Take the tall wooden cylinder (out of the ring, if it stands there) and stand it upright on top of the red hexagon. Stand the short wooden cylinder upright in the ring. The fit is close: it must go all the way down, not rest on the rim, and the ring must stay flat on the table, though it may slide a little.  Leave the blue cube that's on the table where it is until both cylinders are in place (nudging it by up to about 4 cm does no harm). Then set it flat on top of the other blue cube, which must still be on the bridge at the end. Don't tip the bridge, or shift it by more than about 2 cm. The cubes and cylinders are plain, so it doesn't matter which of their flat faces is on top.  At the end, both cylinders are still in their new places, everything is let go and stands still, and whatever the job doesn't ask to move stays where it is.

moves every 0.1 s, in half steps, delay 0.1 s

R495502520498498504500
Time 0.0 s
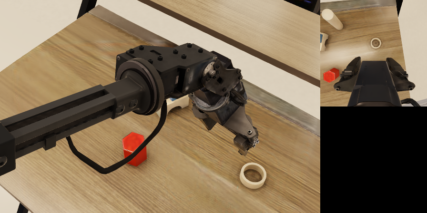C551 R526609327535592517434512574051

R492506539497498510500
R487512577493492518500
R480520605488488527500
R480526605488488525500
R482532591489488521500
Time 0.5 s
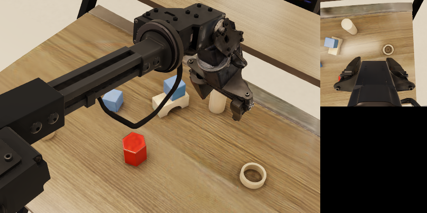C551 R524609346521596516427505568051

R484536569491490519500
R489536551491490517500
R490536533491492513500
R493532522493494510500
R495528514495496508500
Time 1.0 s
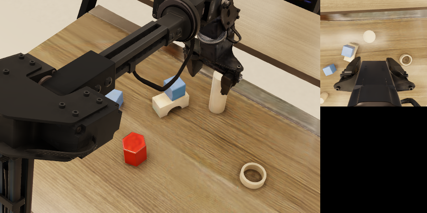C551 R523616359509599513423499563051

R497526512
R494530502494500504500
R492532498494500504500
R492522497494500504500
R496512498
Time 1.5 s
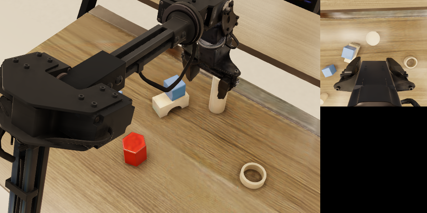C551 R522620360507599510422499563051

R496510498
R496508498
R496508498
R496506498
R498504498
hold
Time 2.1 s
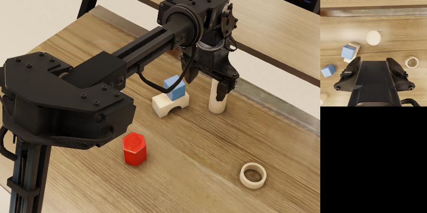C551 R522621360506599509422499562051

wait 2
R517504511
R531510520500504500500
R542520531
R546526533498502498500
R536526526
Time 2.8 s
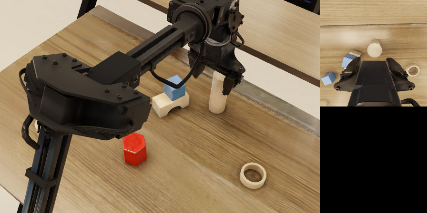C551 R527624367507599511422499562051

R525526510500502498500
R514520499
R508514494498502498500
R508506494498502498464
R508502496500500498464
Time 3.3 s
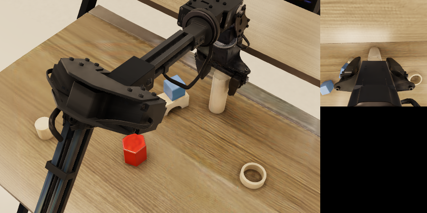C551 R528628369506599510422499563044

R508504496500500498477
R508502496500502498486
R508502496500502498486
R508502496500502498486
R508502496
R506500496
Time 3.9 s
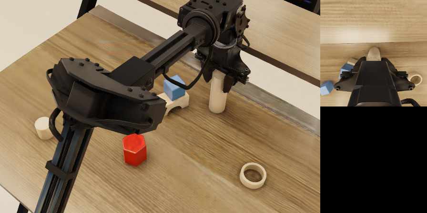C551 R529628369507599510422499563030

R504500498
R504500498
R504502496
hold
R492472504504496500490
R481442513508490498490
R449426485506478500490
R419408461506468500490
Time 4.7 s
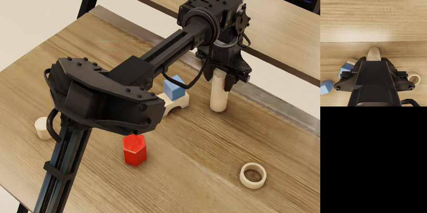C551 R528626367507599511420499560030

R400408440506468500490
R384416437506468502490
R384434441506470504490
R394448446506472502490
R415470459506476502490
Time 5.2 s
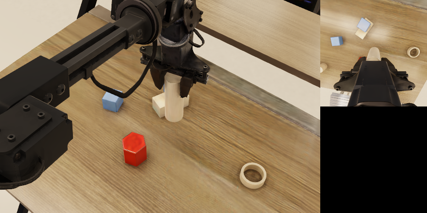C551 R506611349503600509408499539030

R432486470508478502490
R449498481508484502490
R459504489506488502490
R470508496504490502490
R476508499504492502490
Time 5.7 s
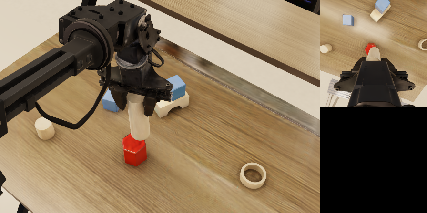C551 R494612341501599511404498527030

R482512503504494502490
R486516505502496504490
R488508507
R489498509
R491494509
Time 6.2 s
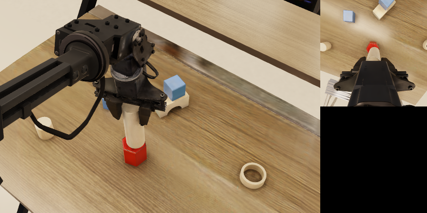C551 R493615340501599511403498526030

R491496509
R491494509
R491494509
R492496506
R494498504
hold
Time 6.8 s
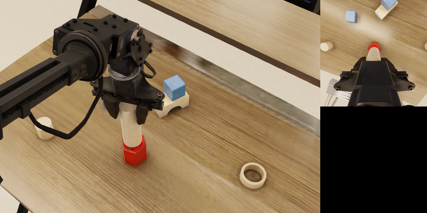C551 R491615341499599512403497525030

hold
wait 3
R506508498
R512518495500504500490
R512518497
R506518498
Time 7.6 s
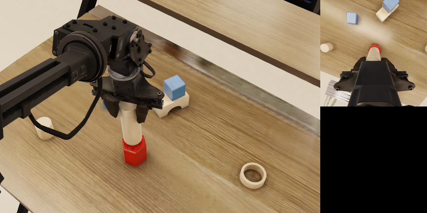C551 R491617342500599513403497524029

R506512498
R504508498
R504506496500502500522
R504504496500502500522
R504504496498502500515
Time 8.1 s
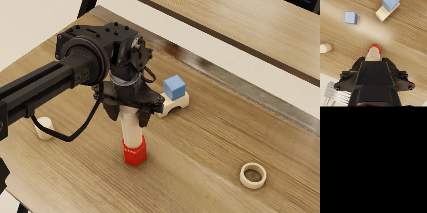C551 R492618342500599514403496524047

R506502496
R504502496
R504504498
R502502498
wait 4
R502474504504500498500
R504446508506502496500
R483436511504496498500
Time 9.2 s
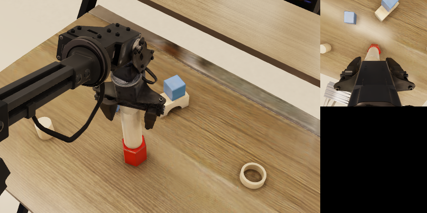C551 R492616342500599513403496524049

R463428516504488498500
R426472527500480498500
R390514537498472498500
R374550536496468498500
R376568534496468496500
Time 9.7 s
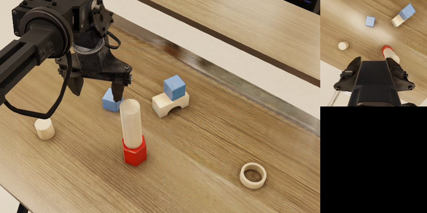C551 R475611348499599515401497511049

R391576527496470498500
R407574524498472498500
R433562516498478498500
R449552511496482498500
R464542508498486498500
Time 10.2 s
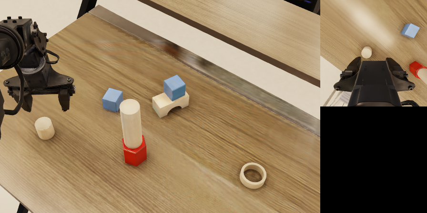C551 R455627354497599512400498493049

R474536506500486498500
R484528503500490498500
R490524501500494498500
R492522500
R490522501500498502500
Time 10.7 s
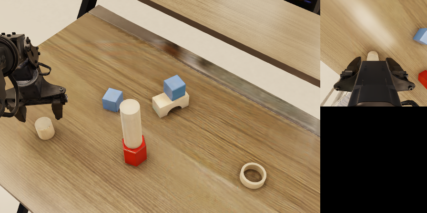C551 R452634355498599512401499489049

R492514500
R494506498
R494500500
R494500500
R494500500
R494500500
R494500500
R496500500
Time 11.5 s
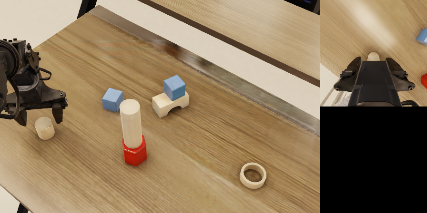C551 R452636355497599512401499488049

hold
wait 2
R502512500500498498500
R502522500
R502524498
R502522498
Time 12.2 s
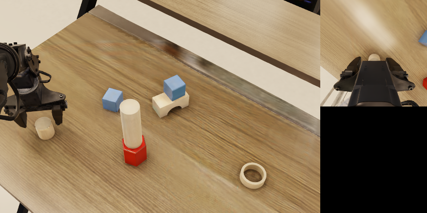C551 R451639355497599512401499487049

R502516498
R502512498
R502506500498498498466
R502502500498500498466
R502500500500500498478
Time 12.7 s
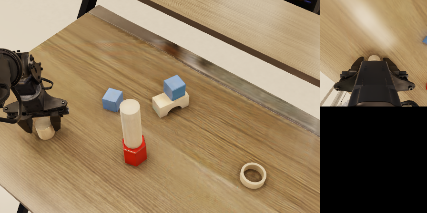C551 R452642355498599511401499487028

R502500498500500498488
R500500500500500500488
R500500500500498500488
hold
R510474507504502500490
R519450515506506500490
R557440513502514502490
R593434510498524504490
R627454508494532502490
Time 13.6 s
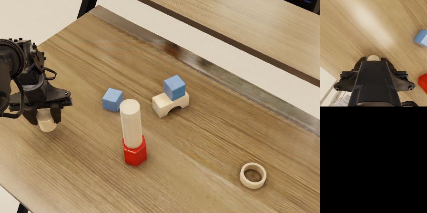C551 R459634356498599510400499492028

R639476507490534503490
R642484499488534505490
R644488493488534505490
R643490473490534503490
R640490457492532500490
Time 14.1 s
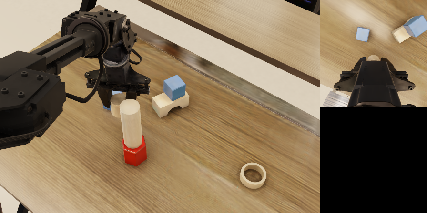C551 R489628357498600503401498515028

R626486432492530500490
R617484415494530500490
R612490407492528500490
R610496405492526502490
R597502418494522502490
